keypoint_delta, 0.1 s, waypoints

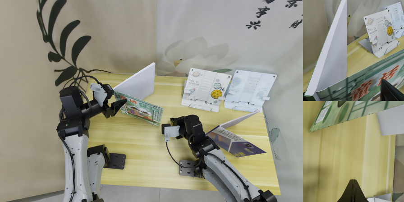R 118 802 239, -43 64 64, -5 -73 69, 0. L -120 616 284, 75 31 58, 63 -6 -77, 61. Camera 863, 2 92 39, 100 -2 0

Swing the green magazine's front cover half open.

R500496504498499500498498500 L499503500501503499493507504
